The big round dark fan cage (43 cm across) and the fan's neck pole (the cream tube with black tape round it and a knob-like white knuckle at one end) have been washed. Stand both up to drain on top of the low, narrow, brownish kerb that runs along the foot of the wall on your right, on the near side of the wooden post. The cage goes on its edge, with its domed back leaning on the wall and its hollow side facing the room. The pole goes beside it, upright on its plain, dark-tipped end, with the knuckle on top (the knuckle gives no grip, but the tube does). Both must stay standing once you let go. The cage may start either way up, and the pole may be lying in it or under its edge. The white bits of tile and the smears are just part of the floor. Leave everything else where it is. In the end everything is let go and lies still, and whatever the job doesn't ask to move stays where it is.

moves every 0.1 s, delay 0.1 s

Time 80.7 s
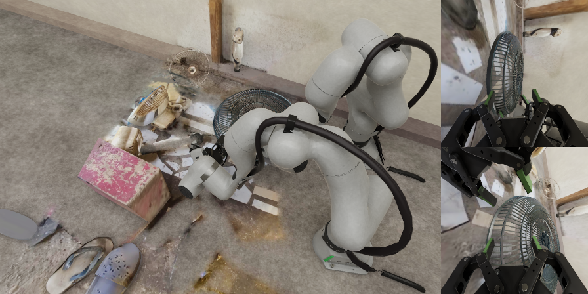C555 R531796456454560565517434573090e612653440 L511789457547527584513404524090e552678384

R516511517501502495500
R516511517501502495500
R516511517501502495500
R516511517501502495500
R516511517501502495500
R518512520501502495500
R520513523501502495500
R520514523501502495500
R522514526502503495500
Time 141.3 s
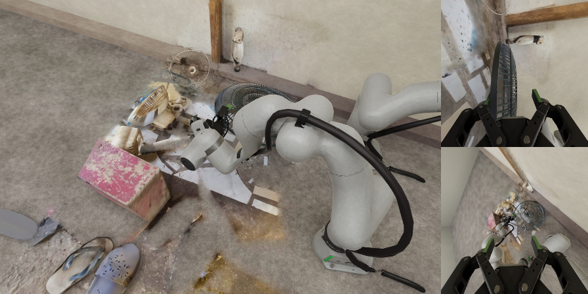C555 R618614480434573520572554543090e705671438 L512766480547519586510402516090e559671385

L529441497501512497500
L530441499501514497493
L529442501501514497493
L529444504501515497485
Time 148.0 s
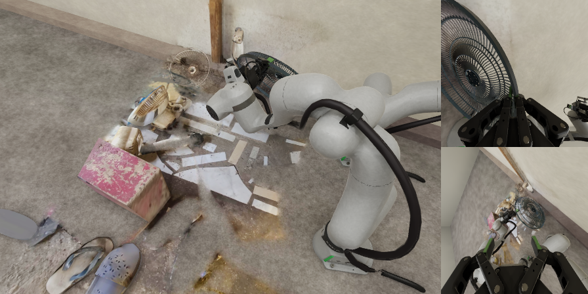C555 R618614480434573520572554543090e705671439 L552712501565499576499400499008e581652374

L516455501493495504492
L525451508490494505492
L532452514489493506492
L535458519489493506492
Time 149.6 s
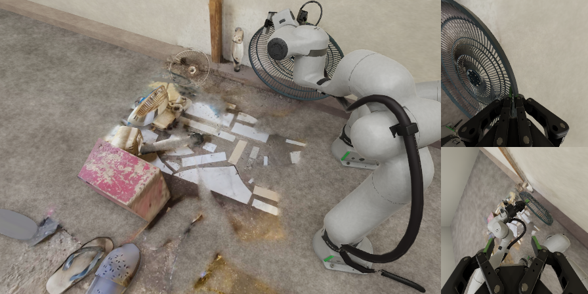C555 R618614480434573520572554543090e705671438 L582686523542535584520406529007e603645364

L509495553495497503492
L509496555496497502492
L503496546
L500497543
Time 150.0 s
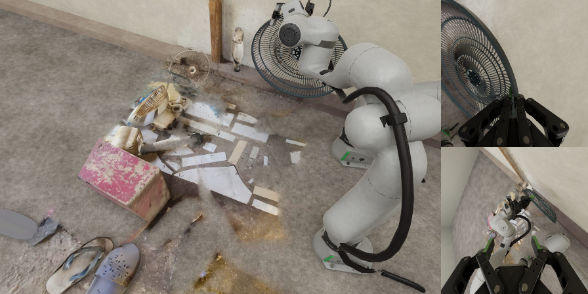C555 R618614480434573520572554543090e705671438 L588686532538540583522409534007e602646369

L497498539
L497497537
L496496532
L496495530499499500492
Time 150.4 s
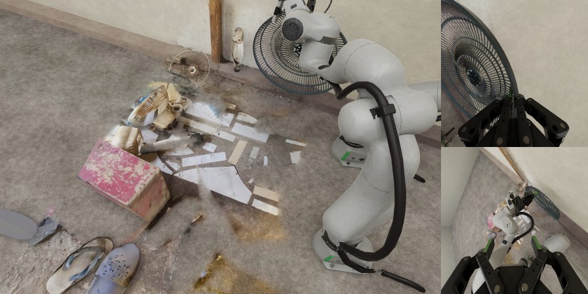C555 R618614480434573520572554543090e705671438 L590688539538541583522409535007e600648375

L496495528
L496495528
L496496528
L496497527
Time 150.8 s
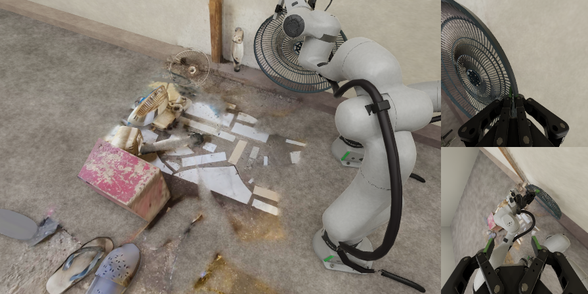C555 R618614480434573520572554543090e705671438 L591688542537542583522409536007e599649378

L496497527
L495497526
L494496523
L493495521
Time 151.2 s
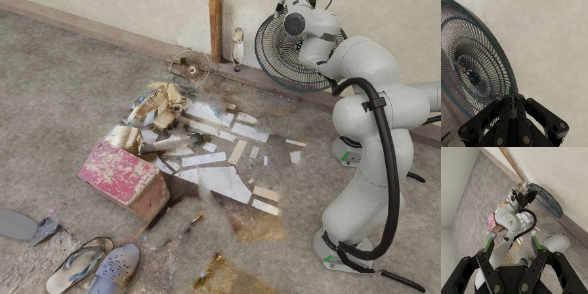C555 R618614480434573520572554543090e705671438 L592688545537542583522409536007e599650380

L492495519
L492494518
L493495517
L493495517
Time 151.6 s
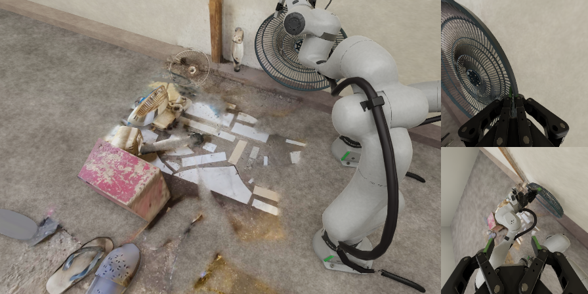C555 R618614480434573520572554543090e705671438 L592688545537542583522409536007e598651381

L493496517
L493496517
L492496517
L492495517
L492495517
L492495516
L492496516
L492496516
L492496516
L492496516
L492496516
L493495516
L495493513
L497491509
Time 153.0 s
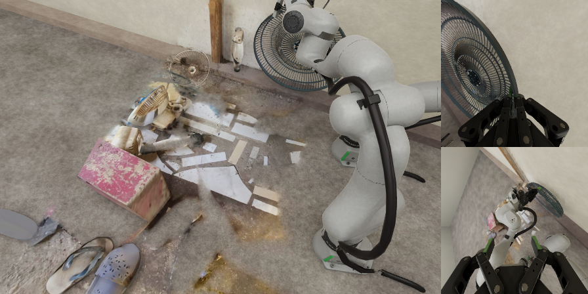C555 R618614480434573520572554543090e705671438 L591690548537543582522410537007e597652383

L499489505
L499488503
L499488502
L499489501
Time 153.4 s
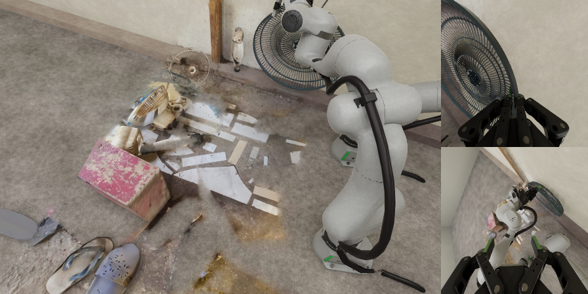C555 R618614480434573520572554543090e705671438 L590690549537542583521410537007e597653385

L499490501
L499491501
L499491501
L500494501
L500497502
L500498502
L500500502
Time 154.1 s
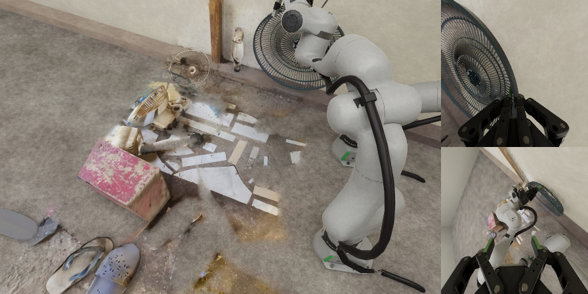C555 R618614480434573520572554543090e705671438 L590690549537543583521410537007e597653385

L500500502
L500499502
L500498501
L500498500
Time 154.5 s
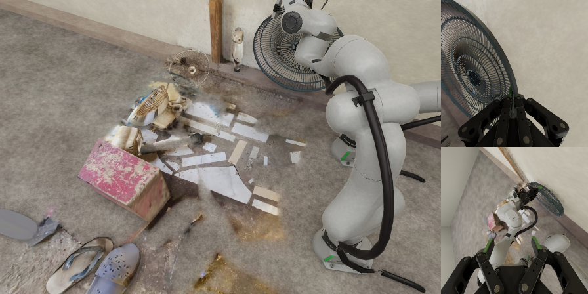C555 R618614480434573520572554543090e705671438 L590693550537543582521410538007e596654386

L500498500503500502492
L500499499503500502492
L500500499503500502492
L500501498503501501492
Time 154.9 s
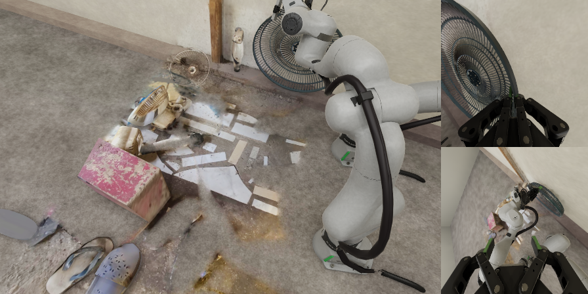C555 R618614480434573520572554543090e705671438 L590694551536544582521410539007e596654386

L500501497503501501492
L501501497503501501492
L501500496503500501492
L501502496503501501492
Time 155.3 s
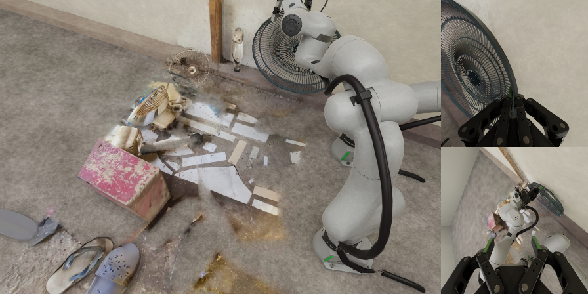C555 R618614480434573520572554543090e705671438 L590696551536544582521410539007e596654387

L501504496503501501492
L501507496
L500500500500500500492
hold
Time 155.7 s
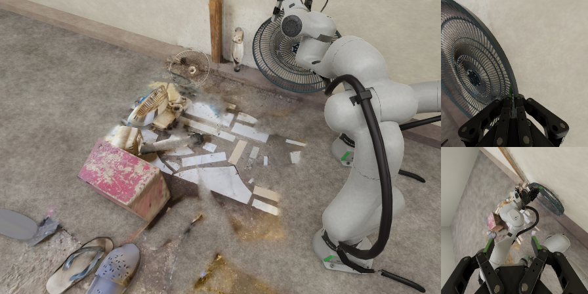C555 R618614480434573520572554543090e705671438 L590696551536543583521410538007e596654387

hold
hold
L500500500500500500540
L500500500500500500540
L500500500500500500540
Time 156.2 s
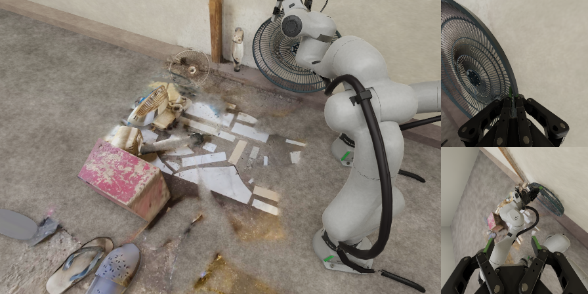C555 R618614480434573520572554543090e705671438 L590696551536543583521410538021e596654387

L500501500500500500529
L500501500500500500516
L500502500
L500502500
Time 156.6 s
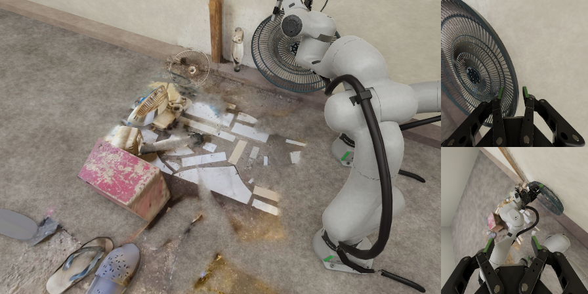C555 R618614480434573520572554543090e705671438 L590696551536543583520410538049e596655387

L500502500
L500502500
L500502500
L500502500
L500501499
L501501499
L497495492
L494490484
L488481471
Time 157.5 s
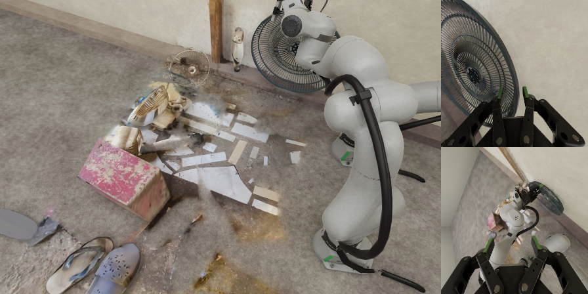C555 R618614480434573520572554543090e705671438 L590696551536543583520410538049e596654387

L484473459
L484469447
L484469440
L486471436
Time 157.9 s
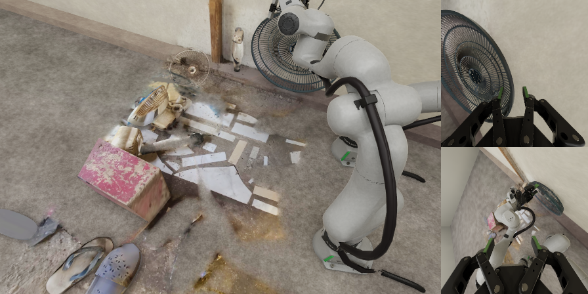C555 R618614480434573520572554543090e705671438 L585689546535542584521409537049e596652382

L487473436
L493482449
L498491463
L503499475
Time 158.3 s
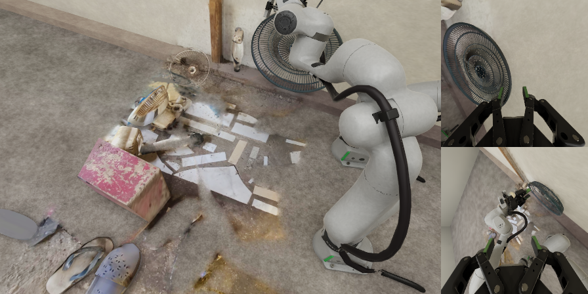C555 R618614480434573520572554543090e705671438 L579680534534543584522410537049e599647372

L505503482
L505503485
L504501486
L504499486
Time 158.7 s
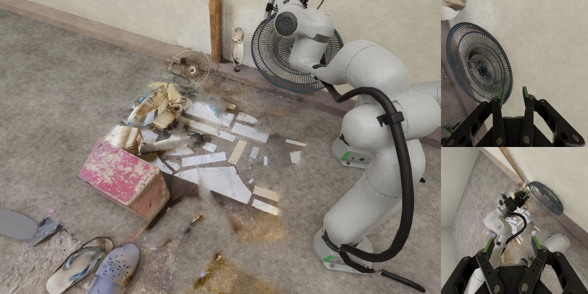C555 R618614480434573520572554543090e705671438 L579681532534543583522410538049e600646369

L504499486
L504499486
L504499486
L504499486
L504498486
L503498487
L502498489
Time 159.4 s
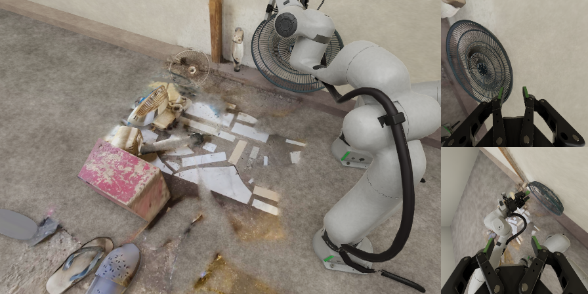C555 R618614480434573520572554543090e705671438 L580681531535543583521410538049e601646369

L501498492
L501499493
L500499494
L500499494
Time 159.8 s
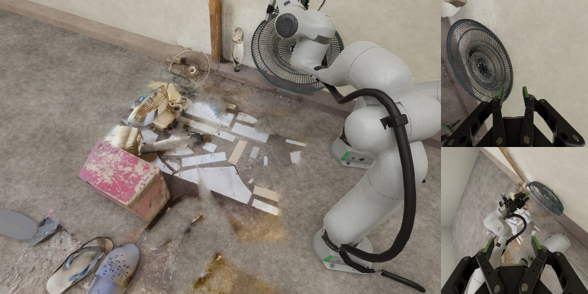C555 R618614480434573520572554543090e705671438 L580681530535543583521410538049e601646368

L500499494
L500498494
L500498495
L500498495
L500499496
L500499496
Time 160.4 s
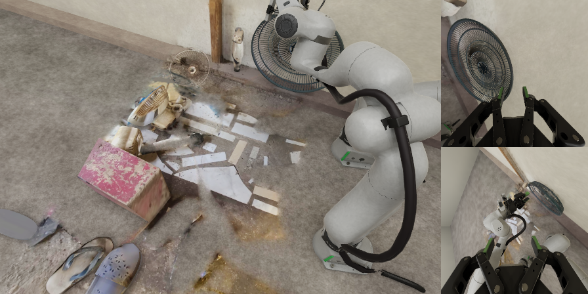C555 R618614480434573520572554543090e705671438 L580681529535543583520410538049e601646367

L500499496
L500499496
L500499497
L500499497
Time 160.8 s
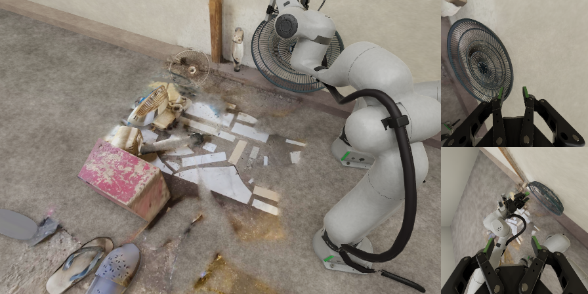C555 R618614480434573520572554543090e705671438 L580681529535543583520410538049e601646367

L500499497
L500499497
L500499498
L500499498
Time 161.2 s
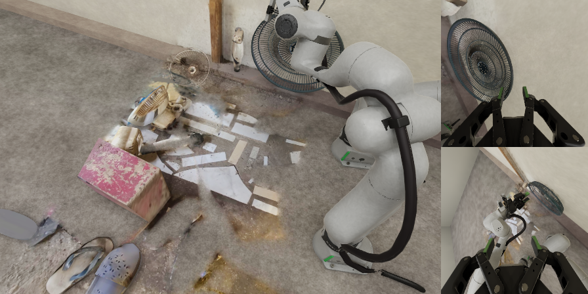C555 R618614480434573520572554543090e705671438 L580680529535543583520410538049e601646367

L500500498
L500500498
L500500498
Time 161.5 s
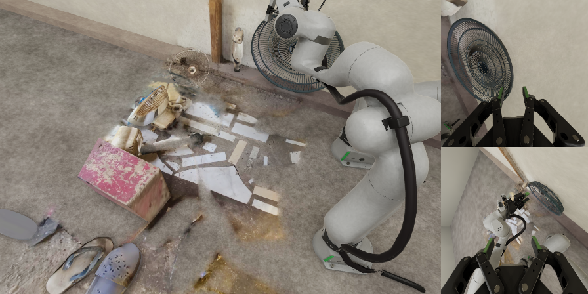C555 R618614480434573520572554543090e705671438 L580681529536543583520410538049e601646367

done
